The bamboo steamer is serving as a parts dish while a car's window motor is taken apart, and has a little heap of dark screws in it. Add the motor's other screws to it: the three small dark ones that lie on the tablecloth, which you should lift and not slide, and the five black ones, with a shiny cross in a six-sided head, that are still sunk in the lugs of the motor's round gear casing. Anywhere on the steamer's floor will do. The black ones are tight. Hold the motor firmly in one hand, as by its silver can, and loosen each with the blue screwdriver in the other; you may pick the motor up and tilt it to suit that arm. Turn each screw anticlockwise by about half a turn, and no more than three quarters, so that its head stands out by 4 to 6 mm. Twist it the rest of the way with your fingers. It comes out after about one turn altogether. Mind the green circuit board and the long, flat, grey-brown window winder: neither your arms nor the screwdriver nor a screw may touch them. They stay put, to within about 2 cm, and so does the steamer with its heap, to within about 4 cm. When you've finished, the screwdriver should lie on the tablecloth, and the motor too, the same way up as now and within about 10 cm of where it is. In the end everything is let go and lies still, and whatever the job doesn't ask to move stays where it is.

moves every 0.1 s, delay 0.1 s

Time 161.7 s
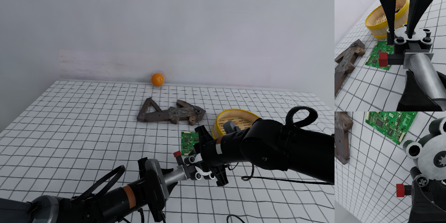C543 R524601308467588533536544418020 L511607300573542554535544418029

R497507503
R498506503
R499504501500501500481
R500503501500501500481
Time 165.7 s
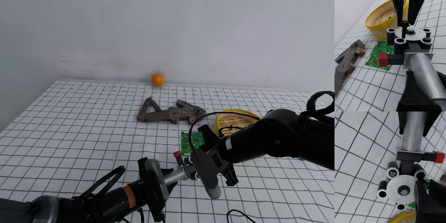C543 R526596305467589533455455577011 L511607300573542554535545418029

R500492499
R500493499
R500495500
R500498500
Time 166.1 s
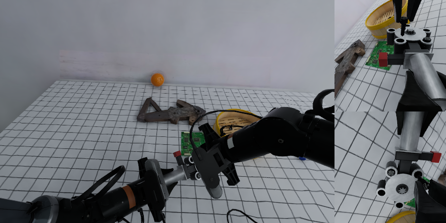C543 R526594305467588533455454577011 L511607300573542554535545418029

hold
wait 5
R513501506497512502490
R526502512494523503490
R543504521489539505490
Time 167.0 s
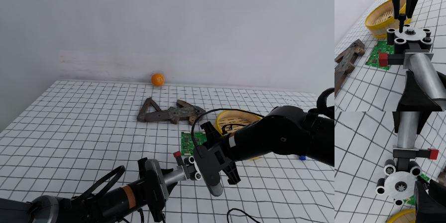C543 R529593307468588535465455582011 L511607300573543554535544417029

R554507526485549505490
R559508532484556506490
R558507535484558507490
R555509540485558508490
